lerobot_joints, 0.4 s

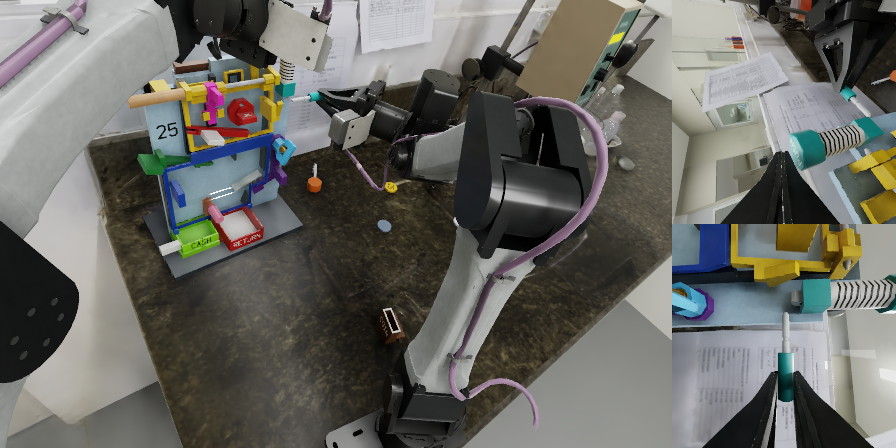R joints -25 108 62 44 -68 -90, 475 -283 256, 74 67 -1, 3 -2 100, 12. L joints -39 127 139 -32 13 95, 467 -198 381, 56 -75 -34, -21 27 -94, 0. Camera -34 6 597, 54 -41 -74, -41 -89 20
{"right_j1.pos": -25.4, "right_j2.pos": 108.2, "right_j3.pos": 61.5, "right_j4.pos": 44.5, "right_j5.pos": -67.7, "right_j6.pos": -90.3, "right_grip.pos": 14, "left_j1.pos": -39.2, "left_j2.pos": 127.5, "left_j3.pos": 138.6, "left_j4.pos": -31.9, "left_j5.pos": 13.1, "left_j6.pos": 94.8, "left_grip.pos": 0}

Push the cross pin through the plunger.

{"right_j1.pos": -24.9, "right_j2.pos": 108.3, "right_j3.pos": 62.2, "right_j4.pos": 46.0, "right_j5.pos": -66.5, "right_j6.pos": -90.1, "right_grip.pos": 0, "left_j1.pos": -39.2, "left_j2.pos": 127.5, "left_j3.pos": 138.6, "left_j4.pos": -31.9, "left_j5.pos": 13.2, "left_j6.pos": 94.8, "left_grip.pos": 0}
